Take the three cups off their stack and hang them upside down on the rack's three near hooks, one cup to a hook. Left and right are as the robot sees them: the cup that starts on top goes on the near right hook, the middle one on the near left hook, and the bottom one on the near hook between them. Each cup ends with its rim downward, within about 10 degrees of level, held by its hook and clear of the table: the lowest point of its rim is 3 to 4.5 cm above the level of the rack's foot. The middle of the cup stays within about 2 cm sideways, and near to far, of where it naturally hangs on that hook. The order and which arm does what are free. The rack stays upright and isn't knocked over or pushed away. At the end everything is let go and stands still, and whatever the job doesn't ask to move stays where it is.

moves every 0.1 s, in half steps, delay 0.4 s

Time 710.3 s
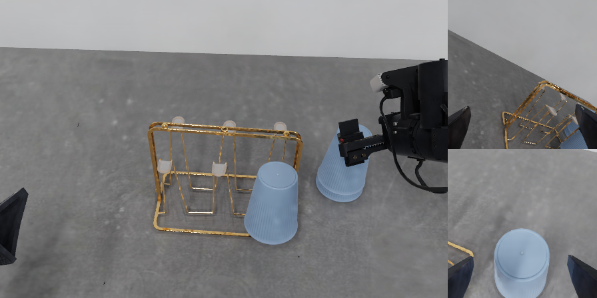C546 R560617372483563575596495526078 L445599326535505594578444474088

R497514510
R497516510
R497514510
R497512510
R496512508
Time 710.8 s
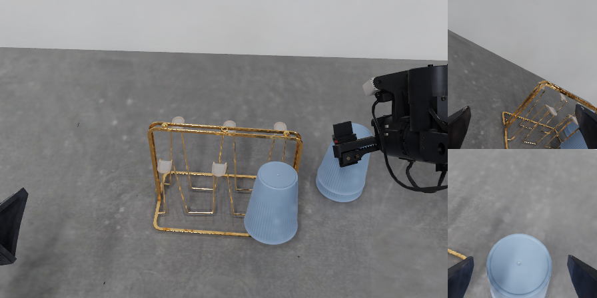C546 R560622376483563575596495526078 L445599326535505594578444474088

R498510508
R498506506
R500504502
hold
hold
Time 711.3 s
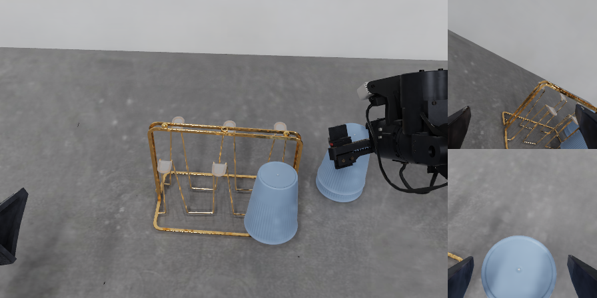C546 R559625378483563575596495526078 L445599326535505594578444474088

R500502500500502502460
R500502500500502502460
R500502500500502500464
R500502500500502500471
R500502498500500500471
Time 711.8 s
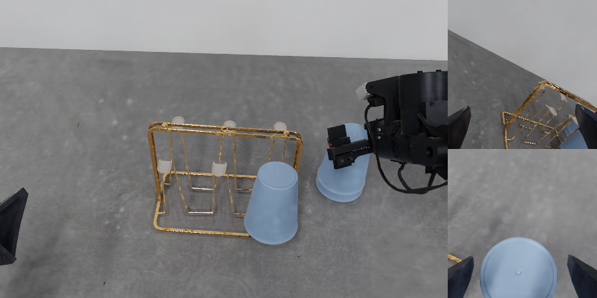C546 R559625378483563576596495526066 L445599326535505594578444474088

R500502498498500500471
R500484498
R500468498
R500438498
R500418500
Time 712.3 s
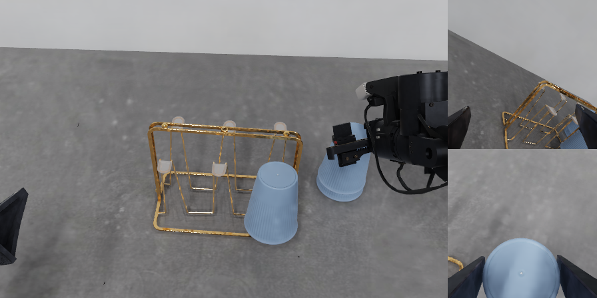C546 R559625378483563576597495526060 L445599326535505594578444474088

R500400498
R500394496
R487390491
R477392485500502500490
R453406477
